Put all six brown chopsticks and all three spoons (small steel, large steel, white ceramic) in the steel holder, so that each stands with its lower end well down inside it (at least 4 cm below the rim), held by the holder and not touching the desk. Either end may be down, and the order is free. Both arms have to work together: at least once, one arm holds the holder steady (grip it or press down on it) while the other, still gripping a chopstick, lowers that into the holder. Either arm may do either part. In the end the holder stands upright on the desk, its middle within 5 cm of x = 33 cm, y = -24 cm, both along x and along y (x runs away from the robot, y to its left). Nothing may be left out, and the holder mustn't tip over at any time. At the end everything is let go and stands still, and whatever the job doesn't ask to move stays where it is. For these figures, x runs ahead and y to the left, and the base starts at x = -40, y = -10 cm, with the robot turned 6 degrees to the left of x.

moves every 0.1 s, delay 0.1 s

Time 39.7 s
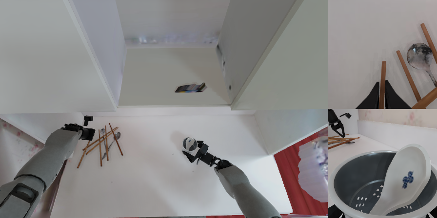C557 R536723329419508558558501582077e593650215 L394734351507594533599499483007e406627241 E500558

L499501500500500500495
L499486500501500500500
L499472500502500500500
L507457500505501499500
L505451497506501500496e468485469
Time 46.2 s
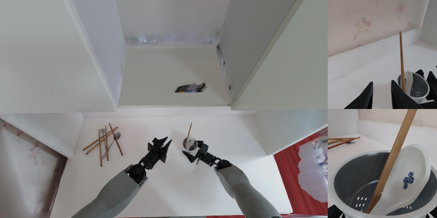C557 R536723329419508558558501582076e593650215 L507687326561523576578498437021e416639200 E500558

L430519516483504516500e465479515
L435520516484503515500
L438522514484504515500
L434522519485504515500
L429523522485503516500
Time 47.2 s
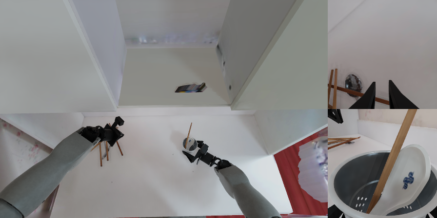C557 R536723329419508558558501582076e593650215 L443710342539585536569498428017e393621226 E500558

L463513518494501509500
L458522515491502510500
L459532513493501508500
L471529516498499504500
L491517510
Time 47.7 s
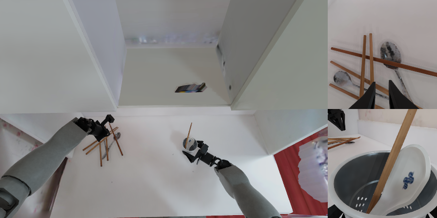C557 R536723329419508558558501582076e593650215 L422720348525594524568500427017e395620238 E500558

L503509502
L507503500
L502503499
L501502499
L502503499
L501502499
L501502499
L501502499
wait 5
L499507499
L497513497
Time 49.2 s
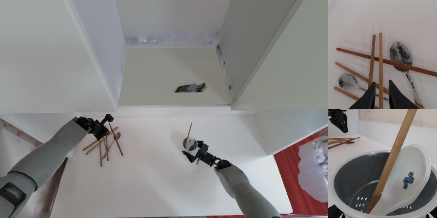C557 R536723329419508558558501582076e593650215 L421723350525594524568500427017e398621241 E500558

L498515497
L497514497
L497510498
L498507499
L498504500
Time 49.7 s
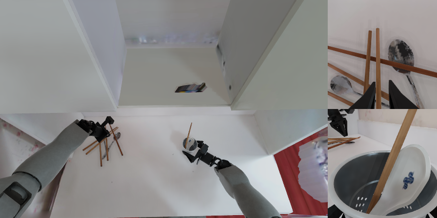C557 R536723329419508558558501582076e593650215 L421728349526594524568500426017e400623241 E500558

L499503500
L499502501
L499501501
L498501501
L498501501
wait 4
L498504501
L497507502499499500500
L498509502
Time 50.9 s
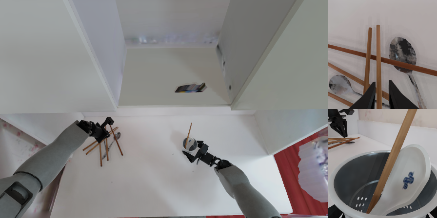C557 R536723329419508558558501582076e593650215 L420730348525594524568500427017e401623242 E500558

L501507503
L503506502
L502507500
L501505499500500500495
L502502500500500500495
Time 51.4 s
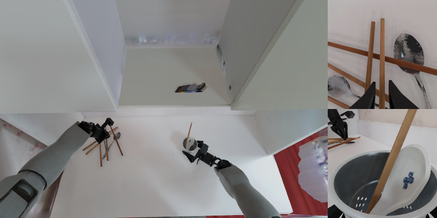C557 R536723329419508558558501582076e593650215 L419733349525594523569500427016e403624243 E500558

L502501500500500500493
hold
L501501500500500500492
L501500501500500500494
L501486501501500499495
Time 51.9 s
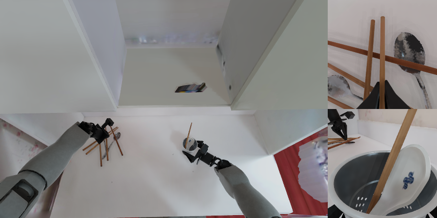C557 R536723329419508558558501582076e593650215 L419733348525594523569500427006e402624243 E500558

L501472500501500498495
L507457499503501496495
L502450497504499496495
L518455494506498494495
L537463491507498492495
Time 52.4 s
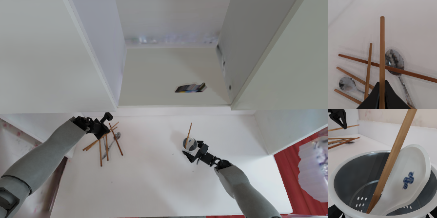C557 R536723329419508558558501582076e593650215 L424715350531591529569500428006e395620236 E500558

L553472487508499490495
L563476484508499488495
L561478485508498489495e510518471
L562477486508498489495e514520472
L563476486509498488495
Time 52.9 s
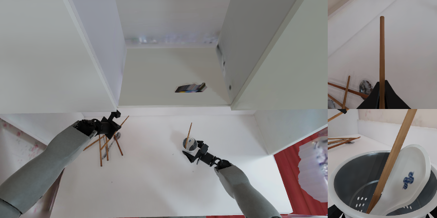C557 R536723329419508558558501582076e593650215 L447698348543579545573500431006e393622224 E500558

L565476484509498488495
L563476483509497488495
L563475484510497488495
L562474484511497488495
L562475484510497488495
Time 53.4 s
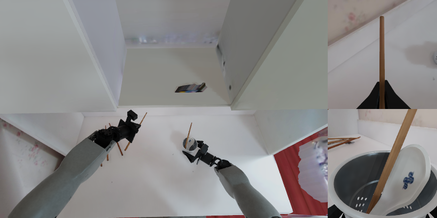C557 R536723329419508558558501582076e593650215 L477684342553560560576498435006e402631213 E500558

L562475482510497488495
L562475483511497488495e538524475
L562475481512497488495e541523475
L563478479511497488495
L563479480512497488495
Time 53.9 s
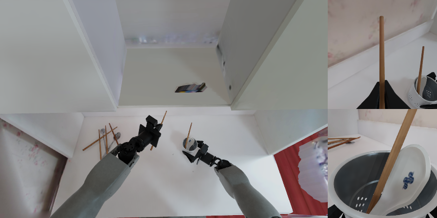C557 R536723329419508558558501582076e593650215 L505671335558536573579497439006e418640202 E500558

L561479484513496488495
L561486493515497487495
L561493500516498486495
L547506508513498489495e550515506
L535505513511498491495e543512511
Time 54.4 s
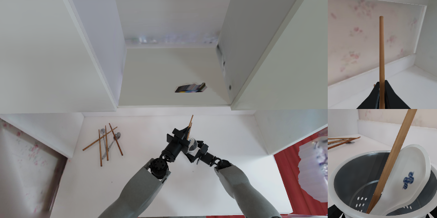C557 R536723329419508558558501582076e593650215 L532663329559506580581495441006e437647197 E500558

L516502511506499495495
L506500506
L499500502
hold
hold
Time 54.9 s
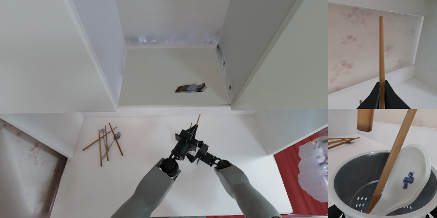C557 R536723329419508558558501582076e593650215 L542664332558494581581494442006e449650200 E500558

hold
L498511500501500500506
L496522499
L496536498
L499542495
L499540495
L501535496
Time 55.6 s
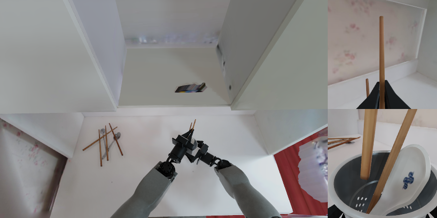C557 R536723329419508558558501582076e593650215 L538677331557493582582495442006e449650201 E500558

L503530497
L503527498
L502526498
L502526497
L502516498500500499521
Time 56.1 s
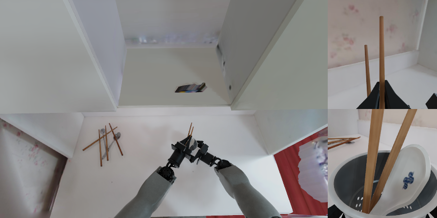C557 R536723329419508558558501582076e593650215 L538691330557493582582495442006e452651202 E500558

L503507500500500499521
L502502500500500500513
L503500501
L495498489
L487494478
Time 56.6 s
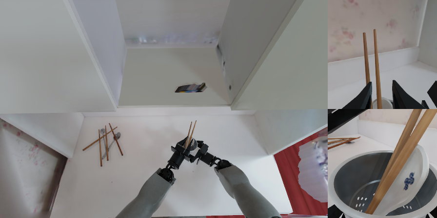C557 R536723329419508558558501582076e593650215 L538694329557493582581495442026e452651202 E500558

L470495471497501502500
L452505467492502506500e456488463
L438512485487504510500e447486477
L433513503485505513500
L437508514485506515500
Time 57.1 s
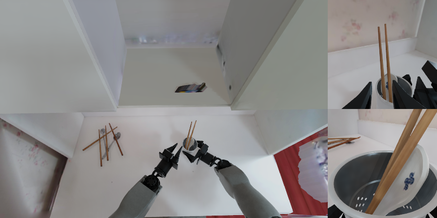C557 R536723329419508558558501582076e593650215 L521695319561508579579493439026e437646192 E500558

L435503521486506515500
L437506520486506515505
L437509519486506515505
L438510519486506515500
L438510520487506515500
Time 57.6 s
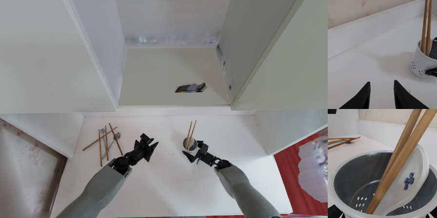C557 R536723329419508558558501582076e593650215 L491699328562543565574495432030e414638200 E500558

L436510523488505515500e473484529
L435513524488504515500e477485530
L437515524488504515500
L438515524488505515500
L437514526489504515500
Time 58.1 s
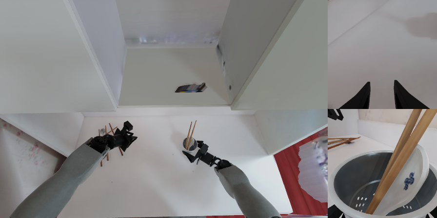C557 R536723329419508558558501582076e593650215 L463705337554570546567496426030e401629215 E500558

L435512528490503515500
L436512527490503515500
L440512526491504515500
L461507520495502510500
L463509520495501509500
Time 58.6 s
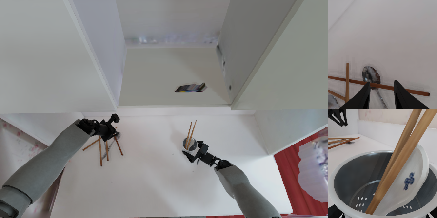C557 R536723329419508558558501582076e593650215 L435713347537589528562499422030e397623233 E500558

L459517516493502509500
L462526515495502508500
L478525516
L497516508
L507509501
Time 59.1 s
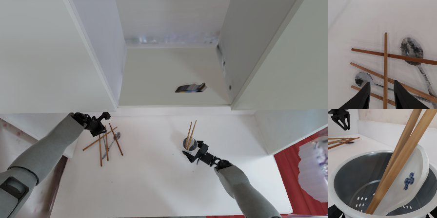C557 R536723329419508558558501582076e593650215 L416721354526594522561501421030e400621244 E500558

L507504498
L503503499
L502503499
L502502499
L502502499
L502503499
L502503499
L501502499
hold
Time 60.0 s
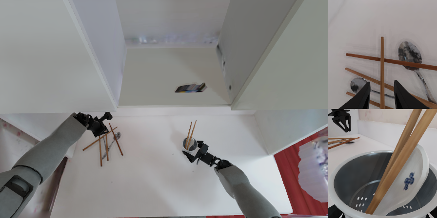C557 R536723329419508558558501582076e593650215 L419723354527594521560500420030e401622245 E500558

hold
hold
hold
L501499500505500502505
L502498499510500504505
L504501494514501505506
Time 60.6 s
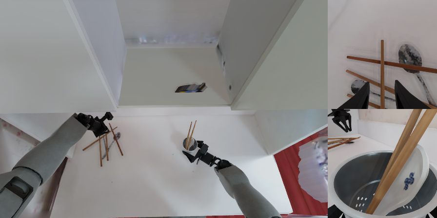C557 R536723329419508558558501582076e593650215 L420722355526593526560505420033e401622243 E500558

L500505490516501506500
L499509488515501506500
L500511488512501505500
L500508493506500503500
L500503497
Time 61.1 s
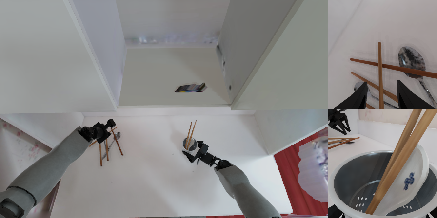C557 R536723329419508558558501582076e593650215 L422724351519586547558529424037e398624232 E500558

L499498503
L499498504
L499499503
L498500502
L498500502
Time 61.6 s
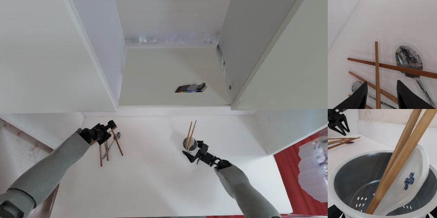C557 R536723329419508558558501582076e593650215 L422724351519586548557530424037e398625230 E500558

hold
hold
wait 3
L495507503
L490513506500501499500
L490515506
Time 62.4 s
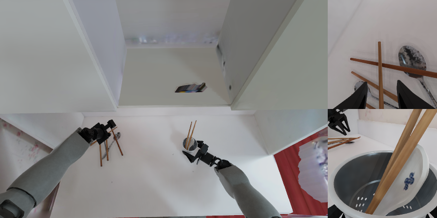C557 R536723329419508558558501582076e593650215 L420725352519585549557531424037e399625231 E500558

L497515506
L502514503
L505513503
L503511503
L500510503
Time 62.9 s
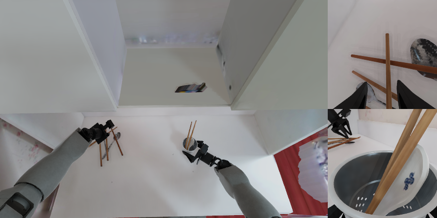C557 R536723329419508558558501582076e593650215 L417730355519585549557531424037e402627235 E500558

L500509501500500500493
L501508500500500500493
L502505500500500500477
L502503500500500499482
L502502501501500499487
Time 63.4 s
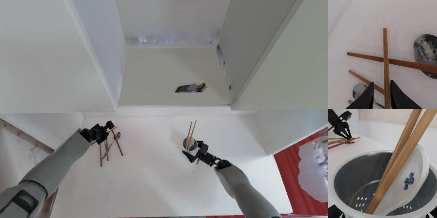C557 R536723329419508558558501582076e593650215 L416733355518586548557531424015e404628237 E500558

L502502500
L502502499500500500492
L503502499500500500494
L504489496501501499495
L506476492501501498495
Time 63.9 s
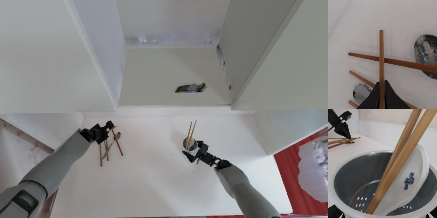C557 R536723329419508558558501582076e593650215 L417733355519585549557531424006e403627236 E500558

L514462488502502496495
L510455486503501496495
L524457487503501494495
L539463488504501491495
L551469491505500488495
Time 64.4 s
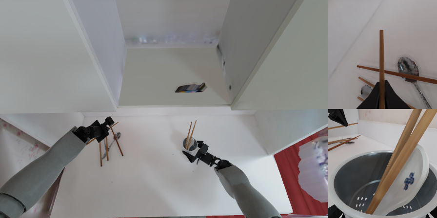C557 R536723329419508558558501582076e593650215 L426712352527580553560530425006e394622226 E500558

L560473491505501487495
L560476491505500487495
L561474493506500486495e515517483
L561472493506500485495e519520482
L561473492506499485495
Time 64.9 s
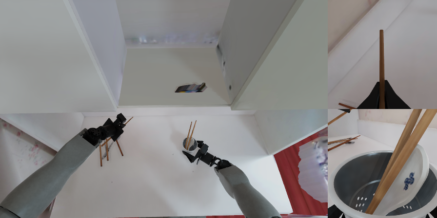C557 R536723329419508558558501582076e593650215 L453697350543566561566523428006e397626219 E500558

L562473491507499485495
L562473490508499485495
L561472490508498485495
L561472490508498485495
L561471490509498484495
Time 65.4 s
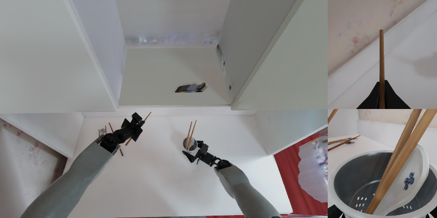C557 R536723329419508558558501582076e593650215 L482682347555545570572516433006e408634212 E500558

L560471490509498484495
L560472488510497484495
L561473486510497484495e546522482
L563476484511497484495e550522482
L564479484512496484495
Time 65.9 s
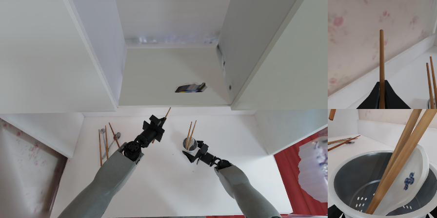C557 R536723329419508558558501582076e593650215 L509667343559516579579508439006e425643205 E500558

L564489484513498484495
L561497485514499485495
L547506489512499489495
L538507492510500492495
L520503498506500496495
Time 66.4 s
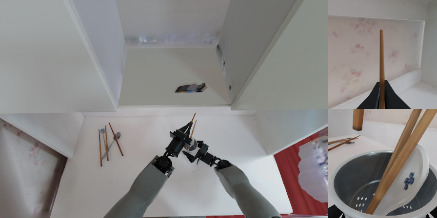C557 R536723329419508558558501582076e593650215 L538663334558484580581502441006e447650201 E500558

L504500504
L497499504
L497500502
hold
hold
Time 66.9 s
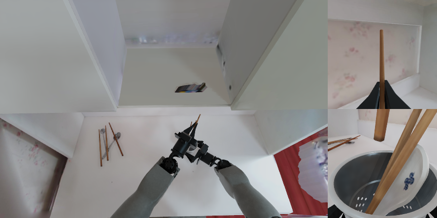C557 R536723329419508558558501582076e593650215 L541664334557479579581502442006e452651203 E500558

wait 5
L498513500499500499506
L495526500
L495539499
L497547497
L498542496
L500535497
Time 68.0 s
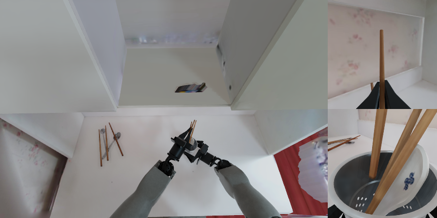C557 R536723329419508558558501582076e593650215 L537678334557480580582502442006e452651204 E500558

L501531498
L501530499
L502519500500500500520
L503509500499500500520
L503503499500500500514
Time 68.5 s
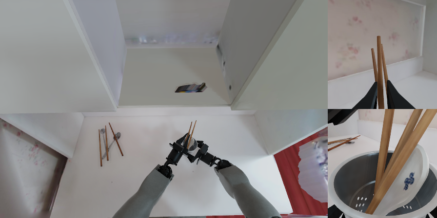C557 R536723329419508558558501582076e593650215 L536691333557480580582502443018e456651207 E500558

L503501499
L495498488
L486494476e488499472
L467496471495496503500e477495456
L448509470488491507500
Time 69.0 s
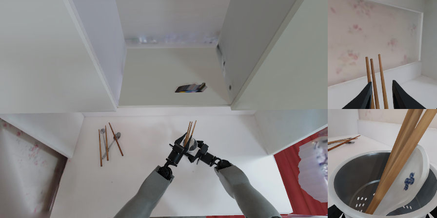C557 R536723329419508558558501582076e593650215 L534686330556478580582502443026e454651202 E500558

L442515485483487509505
L445516501482485509505
L450512512481484508506
L453506516482484506500
L453508514481485505505
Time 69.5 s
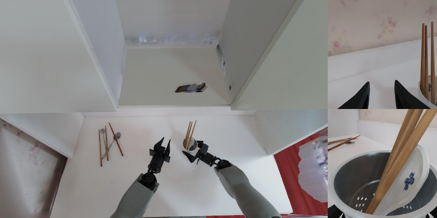C557 R536723329419508558558501582076e593650215 L506693329535512593594502465032e443647187 E500558

L451513514480484505500
L450515514479484503500
L450514516479484502500
L451514518480484501500
L452512522481484500500
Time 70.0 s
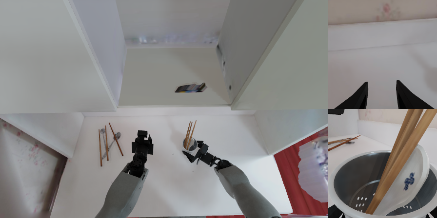C557 R536723329419508558558501582076e593650215 L478700336506548587600502492036e444648188 E500558

L450513524481484498500e524510530
L449515524480484497500e525510537
L450519523480484495505
L451520525480484494505
L451519527481484493500
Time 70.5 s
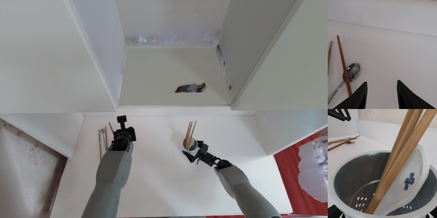C557 R536723329419508558558501582076e593650215 L450707346486576564598501521039e452651204 E500558

L449518528481484493500
L452519528483485492500
L453523527483485491500e493487571
L466530520488490493500e483487555
L473533516493495496500e478488540
